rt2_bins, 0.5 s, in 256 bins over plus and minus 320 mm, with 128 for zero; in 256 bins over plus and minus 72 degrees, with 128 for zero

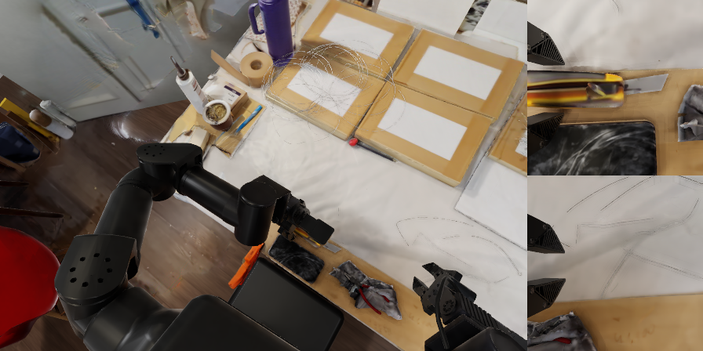R 362 -257 117, 27 13 -95, -96 9 -26, 29. L 308 77 21, 0 -14 -99, -100 5 0, 56. Camera 216 -26 915, 18 30 -94, 55 -82 -16

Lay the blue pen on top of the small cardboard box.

0 128 128 128 128 128 128 180 134 143 141 129 128 132 116
